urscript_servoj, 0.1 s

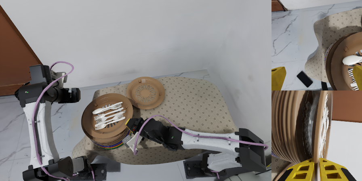R joints 70 80 50 5 11 -86, 176 82 209, 49 77 -42, 21 36 91, 5. L joints 14 77 99 -82 5 11, 278 362 317, 50 2 -87, 2 -100 -1, 94. Camera -118 43 943, 55 0 -83, -3 -100 -1
servoj([1.2244, 1.3944, 0.8643, 0.0871, 0.1985, -1.4977]) # right
rq_move(240) # right
servoj([0.2377, 1.3435, 1.7200, -1.4345, 0.0960, 0.1900]) # left
rq_move(0) # left

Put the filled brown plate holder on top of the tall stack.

servoj([1.2311, 1.4184, 0.8680, 0.1301, 0.1882, -1.4958]) # right
rq_move(255) # right
